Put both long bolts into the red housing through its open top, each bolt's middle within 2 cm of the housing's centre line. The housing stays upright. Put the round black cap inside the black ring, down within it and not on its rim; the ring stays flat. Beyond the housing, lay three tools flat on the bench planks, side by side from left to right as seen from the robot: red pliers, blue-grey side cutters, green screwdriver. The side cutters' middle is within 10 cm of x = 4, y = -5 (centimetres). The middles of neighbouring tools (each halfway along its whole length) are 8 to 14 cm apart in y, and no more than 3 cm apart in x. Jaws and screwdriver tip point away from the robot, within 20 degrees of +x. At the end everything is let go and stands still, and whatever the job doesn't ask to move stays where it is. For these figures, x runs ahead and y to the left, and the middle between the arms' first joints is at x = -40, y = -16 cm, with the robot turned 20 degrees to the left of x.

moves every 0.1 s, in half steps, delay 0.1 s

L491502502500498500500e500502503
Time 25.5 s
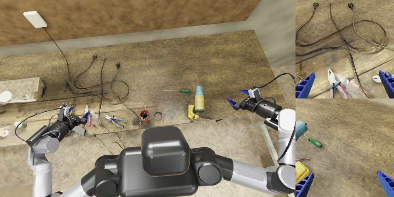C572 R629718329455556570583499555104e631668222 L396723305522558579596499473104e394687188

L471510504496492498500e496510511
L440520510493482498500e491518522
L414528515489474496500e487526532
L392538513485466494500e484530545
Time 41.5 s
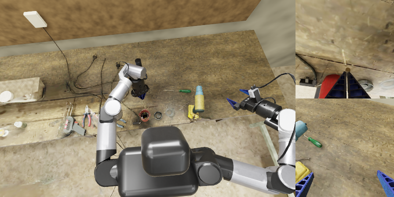C572 R629718329455556570583499555104e631668222 L489757333512597477589500545005e456683292

L506500505505514486500e478502501
L514498502506522478500e464504499
L520494503511526472500e449504498
L522488503516532465500e436504495
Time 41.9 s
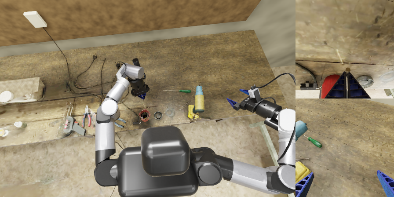C572 R629718329455556570583499555104e631668222 L491756333520596479593488534005e451683292

L523480500521538462500e431504492
L522470499524540459500e428504487
L522458496529542458500e423504480
L518448494536542458500e418504474
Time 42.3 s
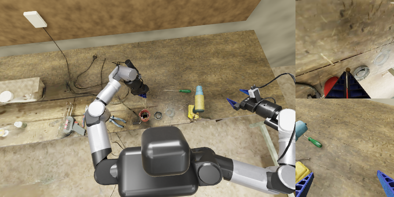C572 R629718329455556570583499555104e631668222 L495751334542590486591458503005e437683290

L516438488542542459500e412500466
L511430482547542462500e413498460
L510424473552542466500e415496454
L505420464553542468500e419492448
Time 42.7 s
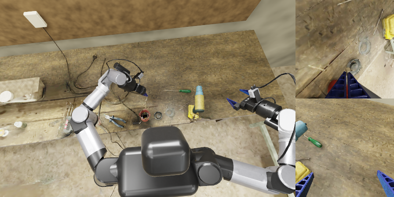C572 R629718329455556570583499555104e631668222 L498738332563578497571441460005e420683283

L504420455554542472500e426488445
L502426449556538478500e431486442
L500432440554536482500e437484440
L502440433550534487500e446480441
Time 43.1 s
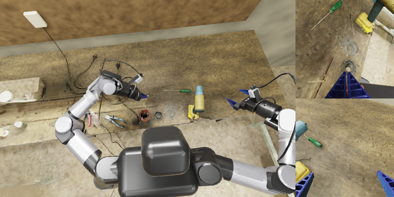C572 R629718329455556570583499555104e631668222 L498722324577564505543456421005e405680272

L504448432547530490500e455478444
L504456432542528493500e462478446
L504468435538526497500e470480453
L506476441532522496500e476482458
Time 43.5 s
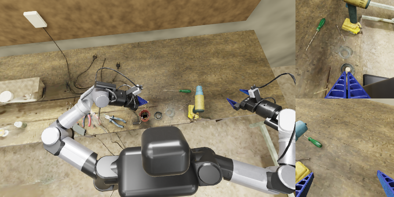C572 R629718329455556570583499555104e631668222 L498711311582557509522483404005e396676261

L506484451523518498500e482484466
L504490462517512500500e488488477
L503494478510506500500e494492485
L502500489e498496494
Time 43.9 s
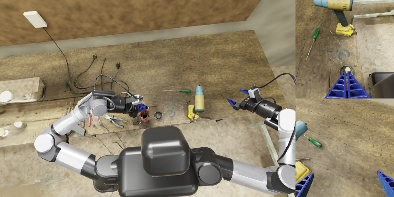C572 R629718329455556570583499555104e631668222 L499708303584554508510499401005e392673255

hold
hold
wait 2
L499518498
L497536500
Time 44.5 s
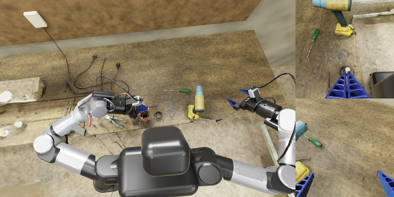C572 R629718329455556570583499555104e631668222 L499708302584554508510500400005e392673254

L497552500
L499556498
L498556497
L498556497
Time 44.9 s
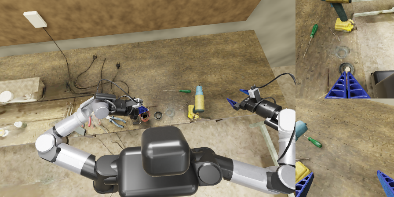C572 R629718329455556570583499555104e631668222 L499718302583554509510501401005e391677254

L498556497
L498556497
L499556498
L497556500
